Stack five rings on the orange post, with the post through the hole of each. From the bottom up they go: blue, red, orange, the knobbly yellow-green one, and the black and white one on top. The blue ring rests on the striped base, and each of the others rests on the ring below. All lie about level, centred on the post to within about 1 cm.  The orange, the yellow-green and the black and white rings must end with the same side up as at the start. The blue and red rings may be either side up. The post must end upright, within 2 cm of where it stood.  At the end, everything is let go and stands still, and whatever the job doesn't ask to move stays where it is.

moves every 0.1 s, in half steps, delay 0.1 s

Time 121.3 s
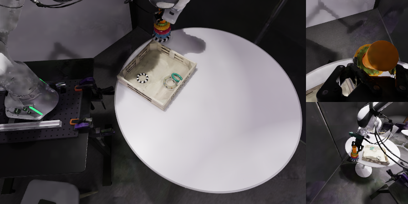C563 R510677467475586544588502547067e436563385

R498504501
R497502499
hold
hold
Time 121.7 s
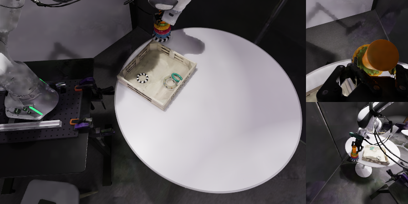C563 R511678468476586546589501545067e436563385

R497496499
R497496499
R497496499
R497496499
R497496499
R497496499
R497496499
R499498498
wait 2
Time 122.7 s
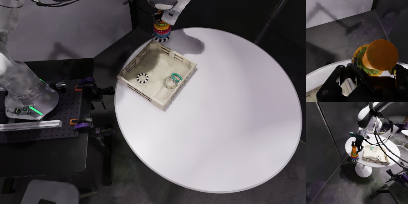C563 R510677468476585546589501545067e436563385

hold
hold
R499500498498500501516
R499500498498500501516
R500500500498500501516
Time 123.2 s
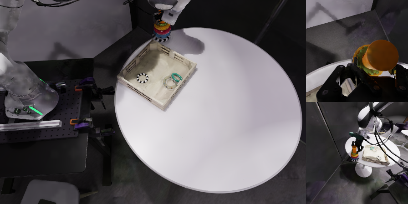C563 R510677468476585546589501545070e436563385

R500500500498500501508
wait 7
R506496487
R511490477
R516484447
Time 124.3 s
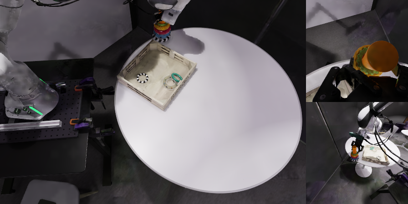C563 R511677468476586546589501545082e436563385

R516478423500496500500
R511482432
R496488420500484500500
R481496415499476498500
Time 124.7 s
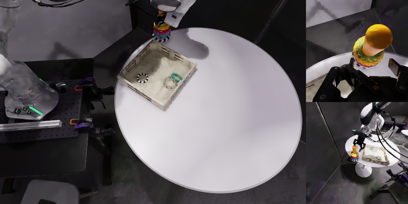C563 R514675460476586546589501545082e436561382

R473502405499468498500
R464506398499464496500
R461510395499464496500
R456512395499462496500
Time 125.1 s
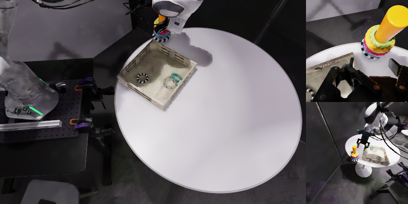C563 R512675447472586542583501556082e435558378

R463508424499472498500
R460510427499472498500
R457512424499470498500
R453516413499464496500
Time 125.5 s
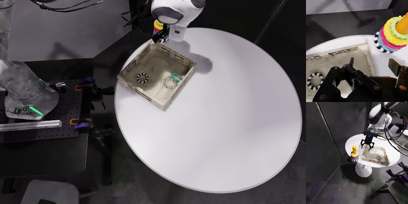C563 R507677436467587537575501566082e434555374

R463512430499472498500
R463512429501472497500
R459516426501470497500
R453520415500466496500
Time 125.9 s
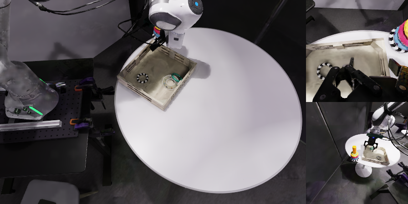C563 R502680426463588531566501575082e433553372

R462514433501472497500
R460516432501472497500
R459520430500468496500
R453526419499464496500
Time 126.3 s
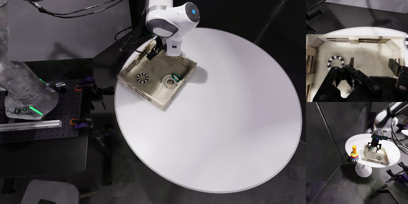C563 R497683416460588526556501583082e432551370

R465520436500472496500
R466522438500472496500
R471524438502472495500
R471526438502472493500
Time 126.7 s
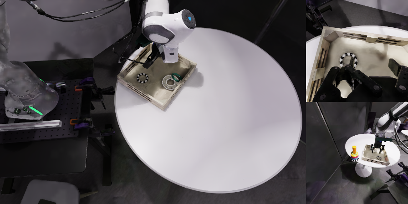C563 R491687406456588520545502589082e432550368

R475526443502476493500
R484522457502480493500
R488520468502484493500
R493518475502488493500
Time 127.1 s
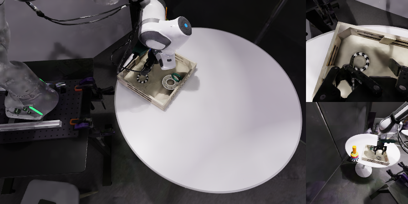C563 R486690399454588516537502593082e431550367

R495518476502490493500
R498518477502492493500
R500518478502492493500
R500518478502492493500
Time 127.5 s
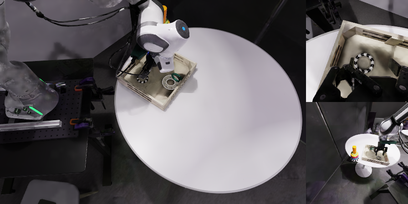C563 R484692396454588514534503594082e431550366

R501518480502492493500
R502516482502492493500
R503514486504494492500
R507510491504494492500
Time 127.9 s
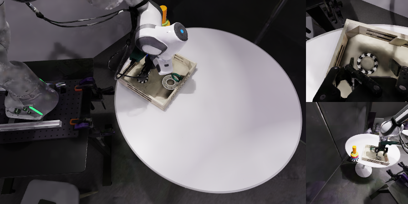C563 R483694394454588514534503594082e432550366

R508508493502494493500
R509506495502494495500
R509506496502494495500
R507504495502496495500
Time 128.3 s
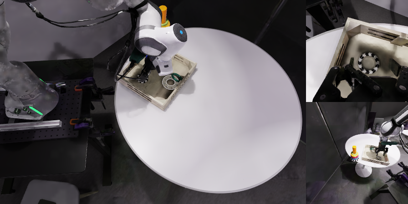C563 R483694394455588514533502594082e432550366

R504504499
hold
hold
hold
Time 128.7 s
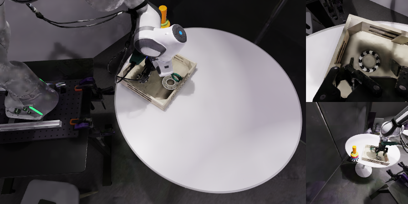C563 R484695393457589514531501595082e432550365

hold
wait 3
R500504500500504500500
R501510502500508500500
R499522503500508500500
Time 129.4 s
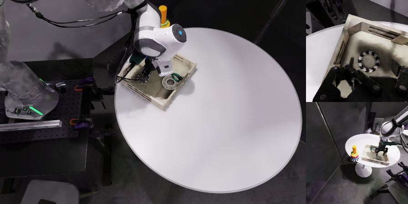C563 R484695393457589514531500595082e432550365

R500528504501508502500
R498532507501506502500
R502534510501506502500
R504536511501506502500
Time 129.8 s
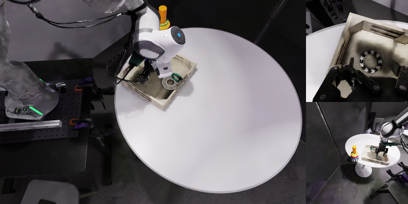C563 R484697392457589514532501595082e432550365

R504530511501506502500
R506530511501506502500
R506530511501506502500
R506528511501506502500
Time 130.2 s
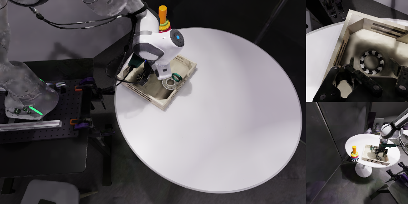C563 R483700392458590514532501595082e433552365

R506524511
R509518512
R509514512
R509512512
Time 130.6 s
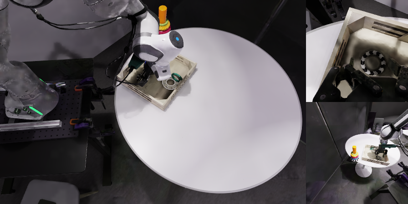C563 R483702392458590514532501595082e434552365

R509512512
R509510512
R507508508
R504504505
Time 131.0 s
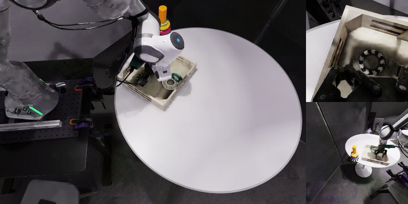C563 R484703393457589515534501594082e435554366

hold
R498496501
R497496499
R497496499
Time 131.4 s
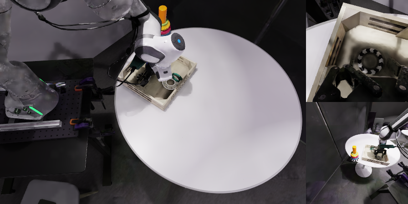C563 R485704394457589515535500594082e436555366

R497496497
R497496497
R497496497
R497496497
R497496497
R497496497
R497496497
R497494497
R497494499
R496494500
R496496500
R496496500
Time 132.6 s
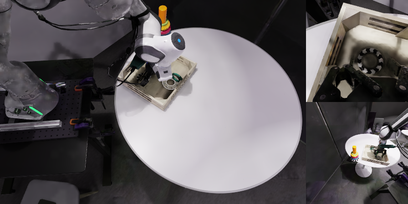C563 R485703394457589515535501594082e436554366

R496498500
R496500500
hold
hold
